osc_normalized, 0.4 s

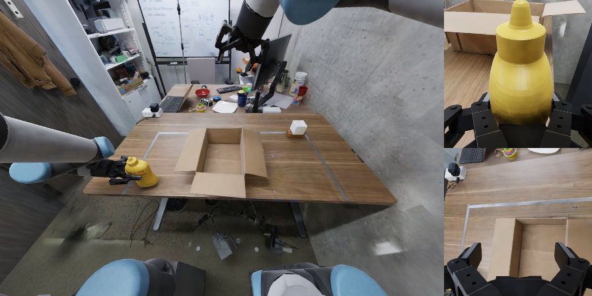R 532 -8 487, 43 31 -85, 6 -95 -32, 85. L 366 405 113, 16 -89 -42, -98 -18 0, 54. Camera 32 17 615, 69 3 -72, 2 -100 -2

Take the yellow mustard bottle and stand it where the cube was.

[0.000, 0.000, 0.000, 0.000, 0.000, 0.000, -1.00, -0.005, 0.001, -0.036, 0.000, 0.000, 0.000, 0.51]
